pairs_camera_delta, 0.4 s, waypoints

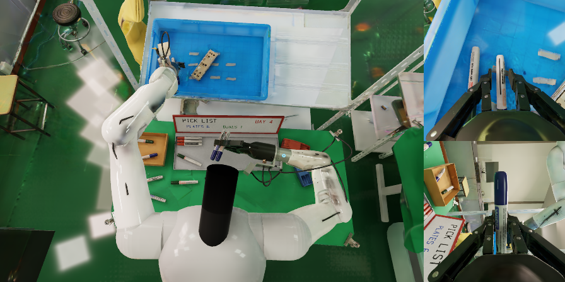R 22 10 975, -98 -17 5, 1 -33 -94, 16. L -183 -366 1126, -5 -44 90, 97 -22 -5, 32. Camera 1247, 1 -33 -94

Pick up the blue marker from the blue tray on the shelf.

R: rotation rx=+0.1 ry=+0.0 rz=+0.0 grip=-16 | L: position x=+2 y=+1 z=+9 rotation rx=+0.1 ry=+0.0 rz=+0.0 grip=-1
